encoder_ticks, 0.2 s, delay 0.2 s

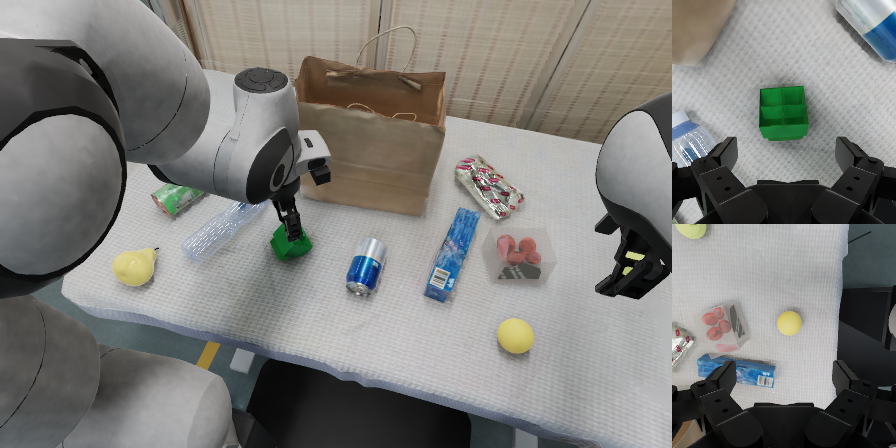R joints -1 -41 0 -153 1 113 44, 337 -255 325, 2 1 -100, -100 2 -2, 85. L joints 6 -4 -10 -156 -2 152 4, 402 226 117, 0 0 -100, -78 -63 0, 85. Camera -15 6 811, 52 15 -84, 28 -96 1
2037,1585,2043,312,2055,3333,2553,85,2119,2004,1937,275,2029,3777,2090,85

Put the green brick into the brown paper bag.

2037,1585,2043,312,2055,3333,2553,85,2121,2044,1936,278,2043,3813,2050,85
